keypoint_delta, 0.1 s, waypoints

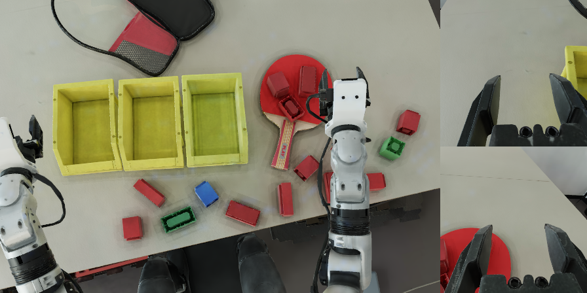R 224 708 332, 6 17 98, 98 -20 -3, 53. L -368 726 241, -26 38 89, 96 5 27, 51. Camera 838, 0 96 26, 100 0 0

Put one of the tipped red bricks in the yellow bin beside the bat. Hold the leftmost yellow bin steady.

R462491476464514483454516508 L515477526531537477536541497
